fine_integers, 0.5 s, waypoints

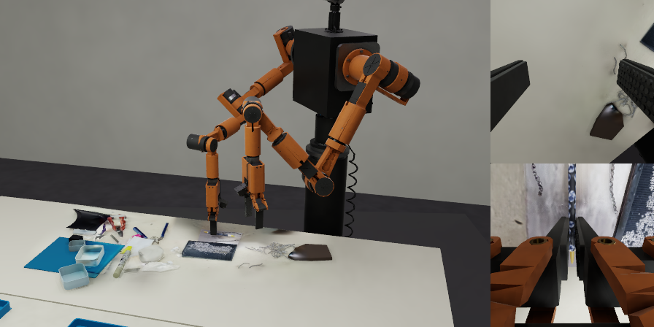R 465 31 29, 0 -1 -100, 39 92 -1, 5. L 448 396 229, -2 -2 -100, 3 -100 2, 72. Camera 933 1682 910, -32 -88 -34, -94 34 0
46539,3078,2876,6315,30762,-87,490,44795,39566,22879,31257,406,-352,7230

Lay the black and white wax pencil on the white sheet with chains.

46536,3239,2174,6185,30765,-84,1754,44575,39565,22757,31257,406,-366,7230
